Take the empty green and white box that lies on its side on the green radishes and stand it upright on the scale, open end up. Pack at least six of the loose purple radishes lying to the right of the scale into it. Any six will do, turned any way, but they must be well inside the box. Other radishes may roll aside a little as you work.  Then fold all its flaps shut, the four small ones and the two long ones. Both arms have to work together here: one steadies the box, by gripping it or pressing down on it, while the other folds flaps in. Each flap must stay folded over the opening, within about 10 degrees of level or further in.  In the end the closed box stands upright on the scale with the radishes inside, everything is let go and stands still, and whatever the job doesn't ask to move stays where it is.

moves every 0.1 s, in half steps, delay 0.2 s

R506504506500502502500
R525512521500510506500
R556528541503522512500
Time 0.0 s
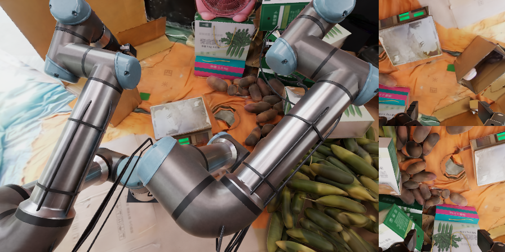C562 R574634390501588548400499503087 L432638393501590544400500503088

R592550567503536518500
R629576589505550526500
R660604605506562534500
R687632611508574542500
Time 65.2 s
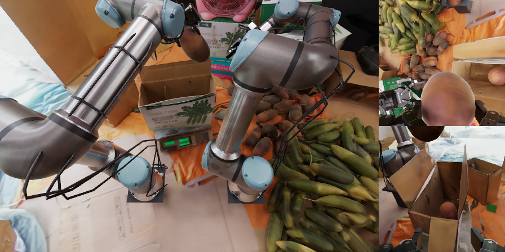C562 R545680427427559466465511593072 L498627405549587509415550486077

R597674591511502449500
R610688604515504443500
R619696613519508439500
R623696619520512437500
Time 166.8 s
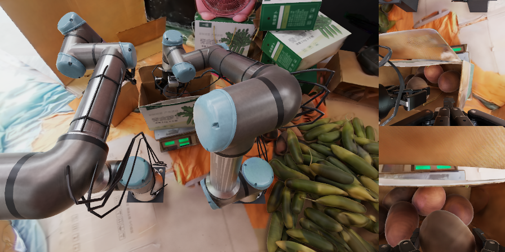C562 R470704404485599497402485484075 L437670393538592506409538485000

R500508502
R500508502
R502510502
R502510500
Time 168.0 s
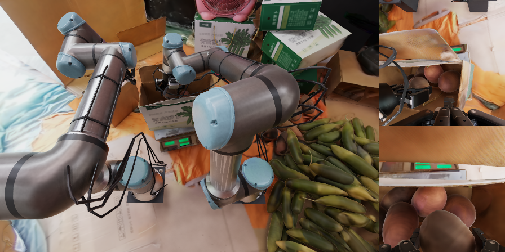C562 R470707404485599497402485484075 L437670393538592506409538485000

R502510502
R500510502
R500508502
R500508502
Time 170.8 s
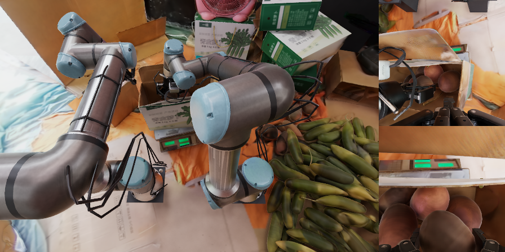C562 R470714403485599497402485484075 L437670393538592506409538485000

R502508502
R502510502
R502510502
R500510502
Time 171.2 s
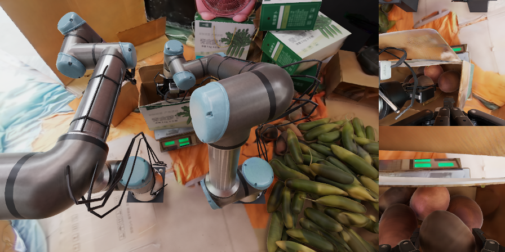C562 R470715404485599497402485484075 L437670393538592506409538485000

R500510502
R500508502
R500508500
R502508500
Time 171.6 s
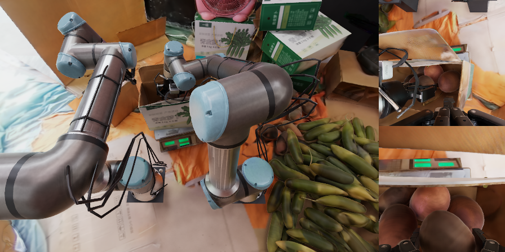C562 R470716404485599497402485484075 L437670393538592506409538485000

R502508500
R502510502
R500510502
R500510502
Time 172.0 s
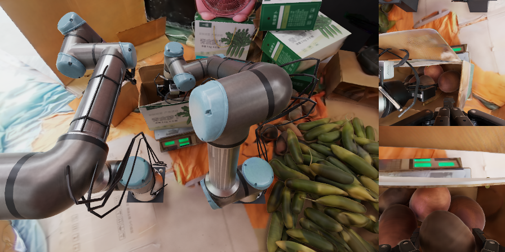C562 R470717403485599497402485484075 L437670393538592506409538485000

R500510502
R500508502
R500508502
R502508502
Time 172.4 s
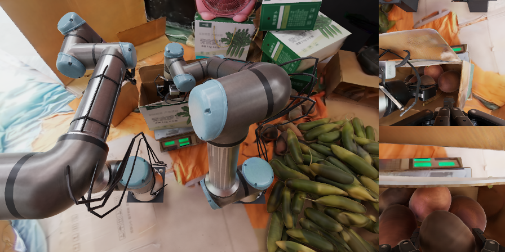C562 R470718403485599497402485484075 L437670393538592506409538485000

R502508502
R502510502
R502510502
R500510502
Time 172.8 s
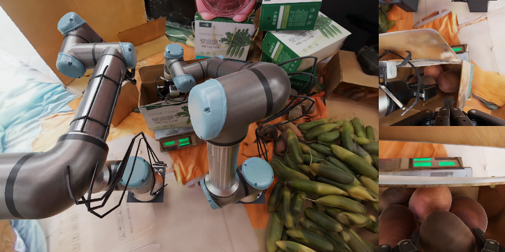C562 R470719404485599497402485484075 L437670393538592506409538485000

R500510502
R500510502
R500508500
R502508500
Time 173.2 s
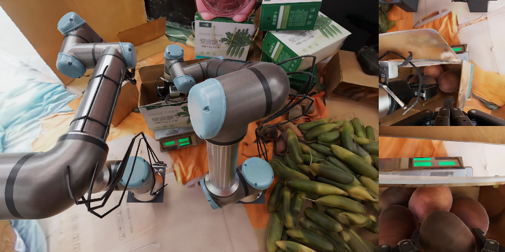C562 R470720404485599497402485484075 L437670393538592506409538485000

R502508500
R502508502
R500510502
R500510502
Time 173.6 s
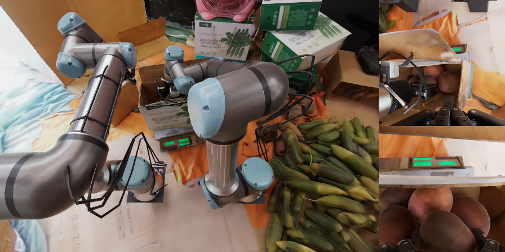C562 R470721403485599497402485484075 L437670393538592506409538485000

R500510502
R500510502
R502510500
R502510500
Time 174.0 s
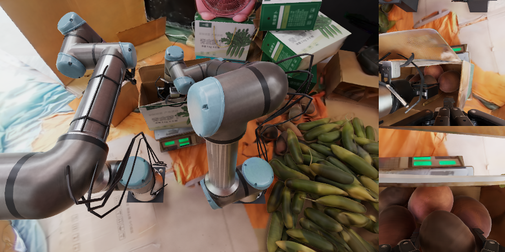C562 R470722404485599497402485484075 L437670393538592506409538485000

R500500500
hold
hold
hold
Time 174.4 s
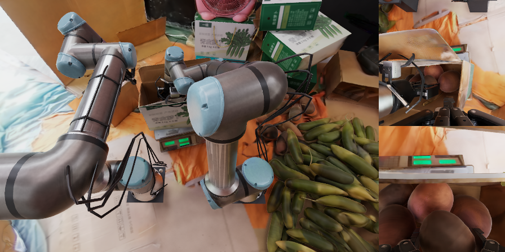C562 R470722404485599498403484484075 L437670393538592506409538485000

hold
hold
hold
hold
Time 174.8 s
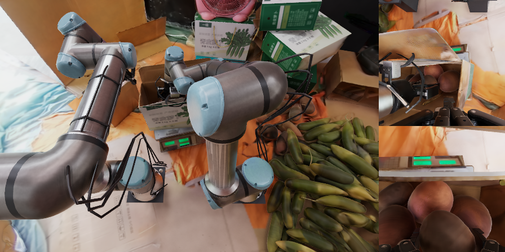C562 R470722404485599497402485484075 L437670393538592506409538485000

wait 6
R500500502502500500514
R500498502502500500512
R500498502502500500512
R500498500500500500512
R502496500500500500510
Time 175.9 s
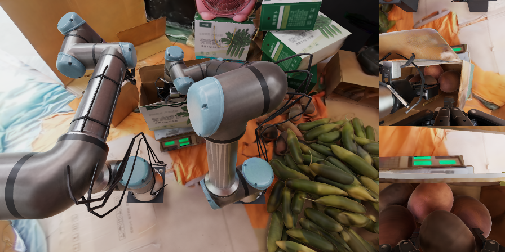C562 R470722404485599497402485484076 L437670393538592506409538485000

R502496500
R502470500
R502444500
R500402500
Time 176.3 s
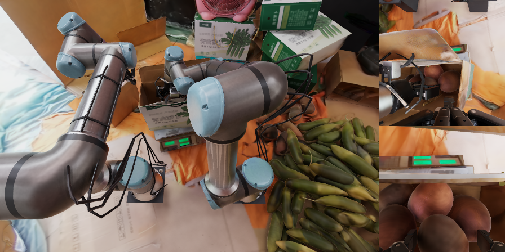C562 R470722404485599498402485484087 L437670393538592506409538485000

R500368502
R500344500
R502328500
R520324501496506504460
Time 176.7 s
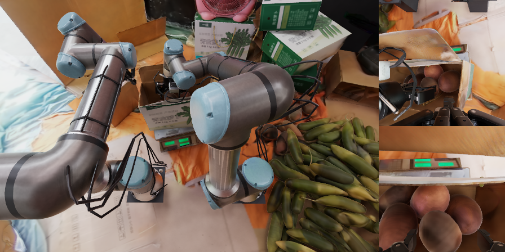C562 R470712404485599497402485484087 L437670393538592506409538485000

R536324500492512506460
R564336502485524513460
R588348503477532515490
R608362504473540520460
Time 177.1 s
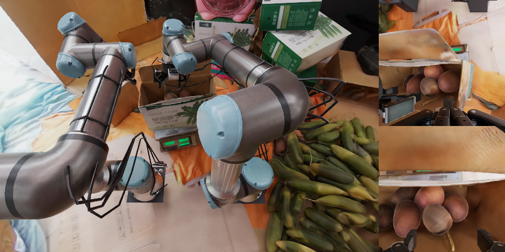C562 R472691404484599496402484486080 L437670393538592506409538485000

R622372503469544522460
R628378503467546524460
R632382504467548524460
R634384504467548524465
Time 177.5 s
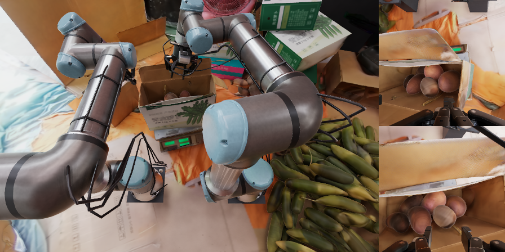C562 R484674404476596489403476503041 L437670393538592506409538485000

R634386504467548524480
R622398505471544522491
R608408504473540520493
R576434504481528515500
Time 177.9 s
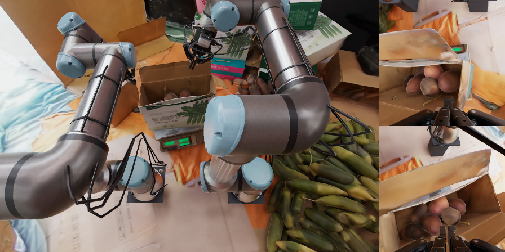C562 R501660405464591482409469526004 L437670393538592506409538485000

R548458503488518509500
R526476503494510506500
R512488503496504502500
R506494504
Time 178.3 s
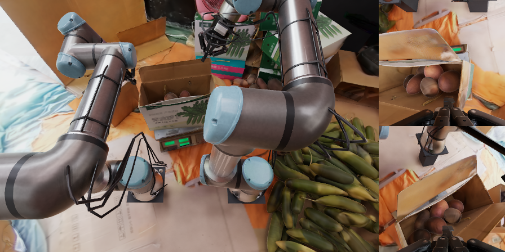C562 R511651405456587479415466541000 L437670393538592506409538485000

R502498502
hold
hold
hold
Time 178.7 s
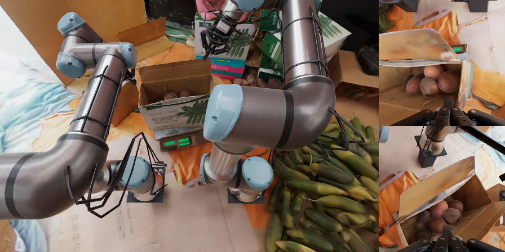C562 R512650405455587479416466542000 L437670393538592506409538485000

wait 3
R509518510496508504500
R536566534481528511500
R576634564461558524500
R619704585438590538500
R606678572446578533500
R634712568434598542500
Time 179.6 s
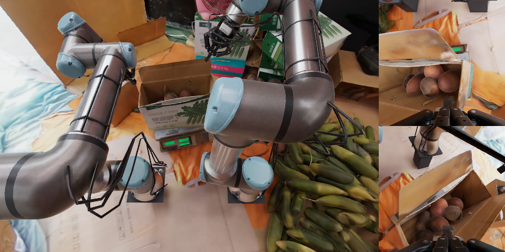C562 R516657409449583478422466553000 L437670393538592506409538485000

R649728554427608550500
R622684537440588541500
R630688525437594548500
R619668511441588545500
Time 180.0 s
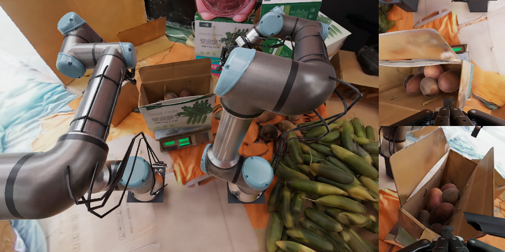C562 R531683418428567482455474586000 L437670393538592506409538485000

R598640504448576541500
R570598500464554530500
R542560498477534519500
R522530499489518511500
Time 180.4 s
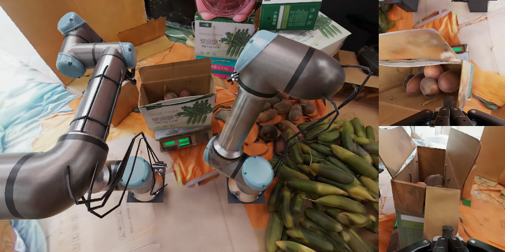C562 R545703420413549497493492599000 L437670393538592506409538485000

R512514499494510504500
R506506500496504502500
R504504500
R502502500
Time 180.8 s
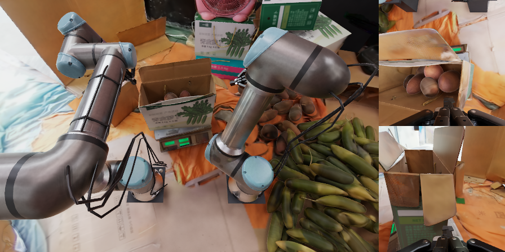C562 R549708420410544504504499600000 L437670393538592506409538485000

hold
hold
hold
hold
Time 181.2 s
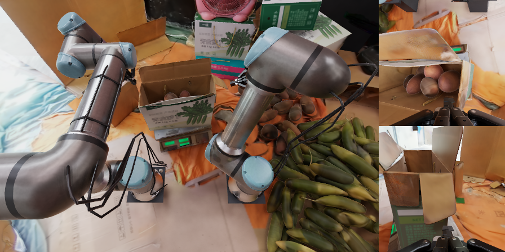C562 R550709420410544504504500600000 L437670393538592506409538485000

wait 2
L500512500
L500524500
L500536500
L500536498
L500540498
L500542498
L500544498
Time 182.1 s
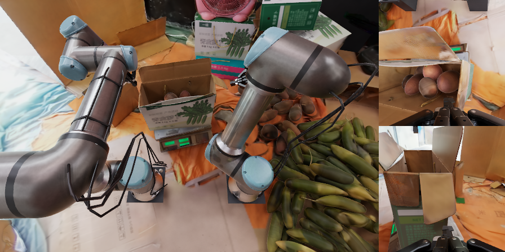C562 R550709420410544503504500600000 L437673393538592506409538485000

L500540498
L500538500
L500536500
L500536500
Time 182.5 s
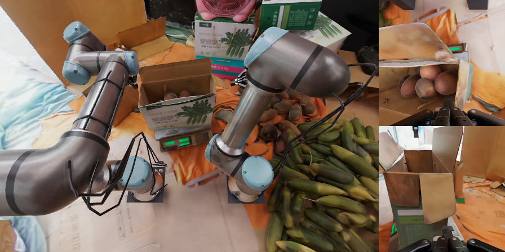C562 R550709420410544504504500600000 L437678393538592506409538485000

L502534500
L502532498
L502526498
L500524498
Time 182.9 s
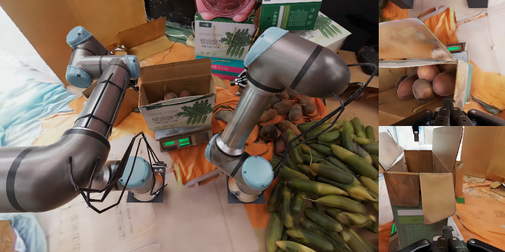C562 R550709420410544504504500600000 L437682393538592506409538485000

L500522498
L500520500
L500520500
L500518500
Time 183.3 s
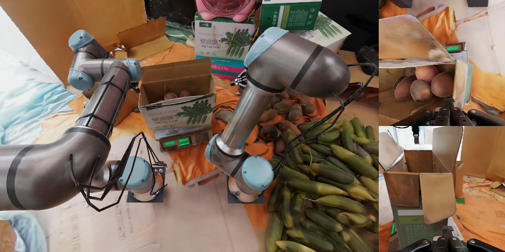C562 R550709420410544504504500600000 L437685393538592506409538485000

L500516500
L500516498
L500514498
L500512498
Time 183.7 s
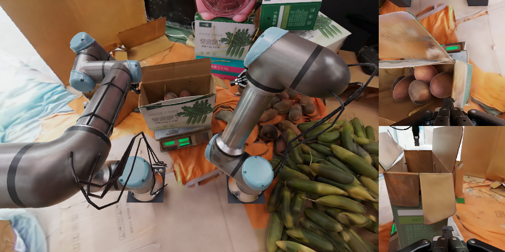C562 R550709420410544504504500600000 L437687393538592506409538485000

L500512500
L500510500
L500510500
L500510500
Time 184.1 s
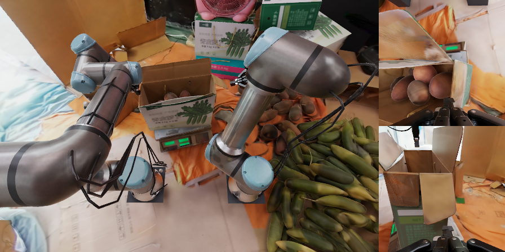C562 R550709420410544504504500600000 L437688393538592506409538485000

L500508498
L500508498
L500508498
L500510500
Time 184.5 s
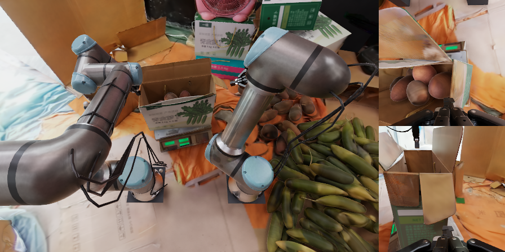C562 R550709420410544504504500600000 L437689393538592506409538485000

L500510500
L500510500
L500510500
L500508498
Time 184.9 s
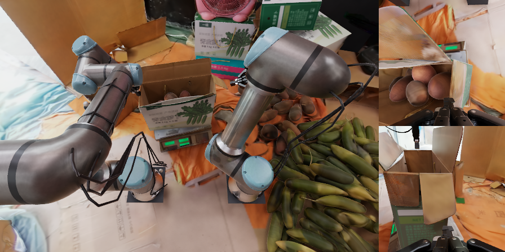C562 R550709420410544504504500600000 L437690393538592506409538485000

L500506498
L500504498
hold
hold
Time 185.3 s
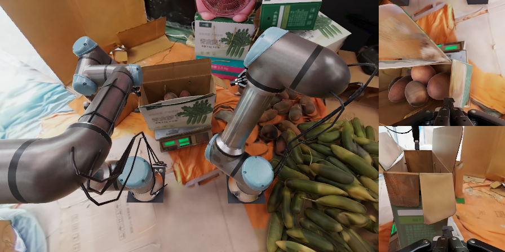C562 R550709420410544504504500600000 L437691393538592506409538485000

hold
L500502500
L500504500
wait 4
R492510500
R486520501
R480528503
R474536503
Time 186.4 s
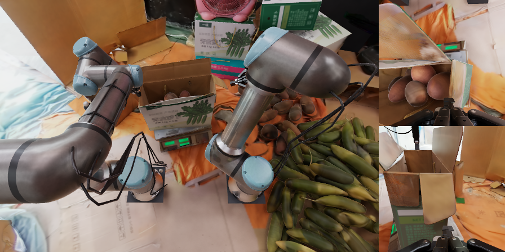C562 R550709420410544504504500600000 L437691393538592506409538485000

R472538504
R474534503
R468526504
R462520502
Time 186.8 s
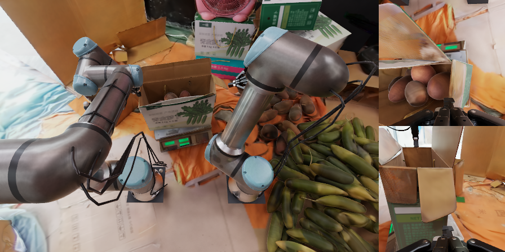C562 R547713421410544504504500600000 L437691393538592506409538485000

R456514503
R454512503
R472484504
R490456507
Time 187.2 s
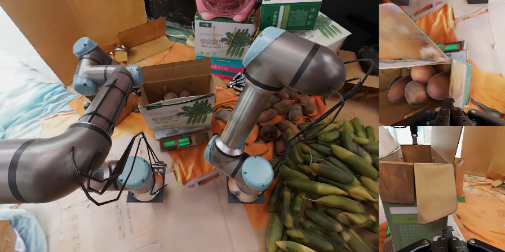C562 R543715421410544504504500600000 L437691393538592506409538485000

R506432508
R519414509
R521394511
R517378509
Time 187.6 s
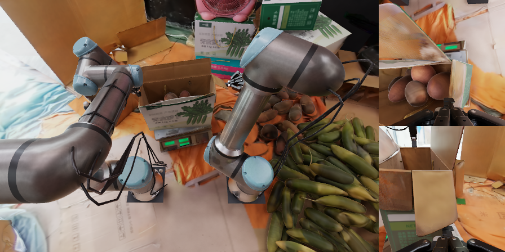C562 R541712422410544504504500600000 L437691393538592506409538485000

R498366508
R482362507
R486404503
R492446502
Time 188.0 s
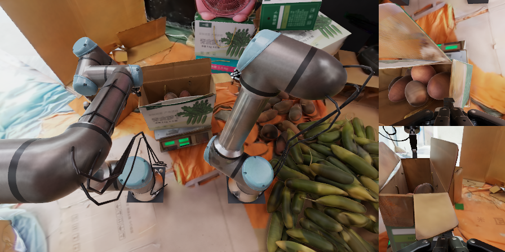C562 R543698423410544504504501600000 L437691393538592506409538485000

R504488500
R512516499
R516530499
R520540499
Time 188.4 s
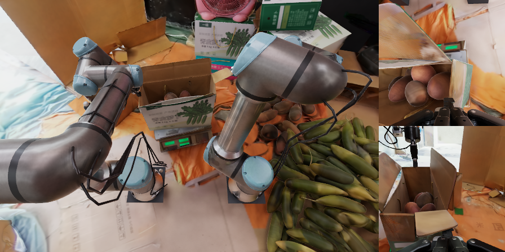C562 R542690423410544504504500600000 L437691393538592506409538485000

R518540499
R510540491
R501540486
R495540478
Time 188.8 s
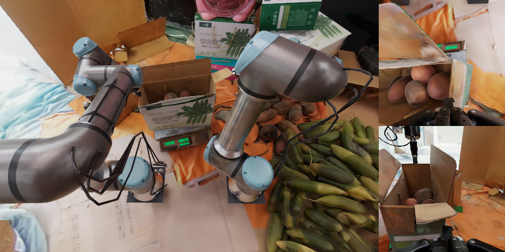C562 R544694423410544504504500600000 L437691393538592506409538485000

R489540475
R486540473
R484538471
R484536473
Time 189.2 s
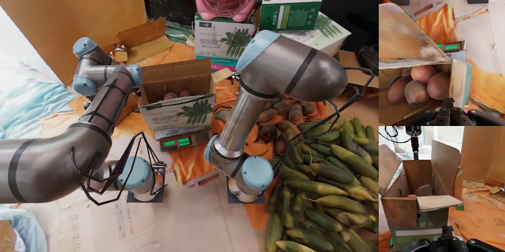C562 R544698421410544504504500600000 L437691393538592506409538485000

R484536471
R484536471
R484536471
R484536471
